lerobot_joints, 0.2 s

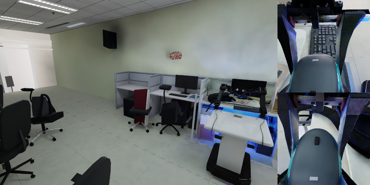R joints 21 115 98 -35 -57 -52, 411 -10 227, 2 90 -44, 100 -1 4, 60. L joints -17 117 105 -49 60 60, 413 28 231, -3 -90 -44, -100 3 0, 59. Camera -2638 73 901, 79 56 -24, 58 -82 0
{"right_j1.pos": 21.1, "right_j2.pos": 114.8, "right_j3.pos": 97.8, "right_j4.pos": -35.4, "right_j5.pos": -57.3, "right_j6.pos": -51.6, "right_grip.pos": 68, "left_j1.pos": -16.5, "left_j2.pos": 116.9, "left_j3.pos": 104.8, "left_j4.pos": -48.7, "left_j5.pos": 59.7, "left_j6.pos": 60.3, "left_grip.pos": 67}

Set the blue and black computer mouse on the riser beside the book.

{"right_j1.pos": 21.1, "right_j2.pos": 114.8, "right_j3.pos": 98.1, "right_j4.pos": -35.8, "right_j5.pos": -57.0, "right_j6.pos": -51.3, "right_grip.pos": 22, "left_j1.pos": -16.5, "left_j2.pos": 116.9, "left_j3.pos": 104.9, "left_j4.pos": -48.9, "left_j5.pos": 59.7, "left_j6.pos": 60.3, "left_grip.pos": 93}
